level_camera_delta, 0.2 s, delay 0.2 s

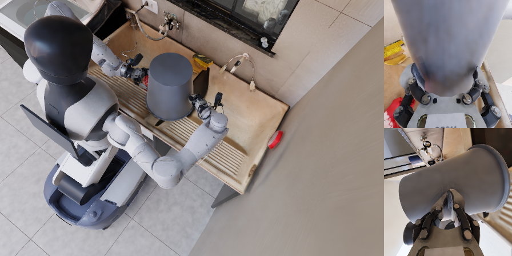R 107 926 651, -43 29 86, 1 95 -31, 0. L -108 954 751, 94 0 -33, -33 -5 -94, 119. Camera 1353, 10 89 44, 99 -11 0

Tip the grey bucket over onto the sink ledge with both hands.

R498503501500498501500 L500497495500502499497
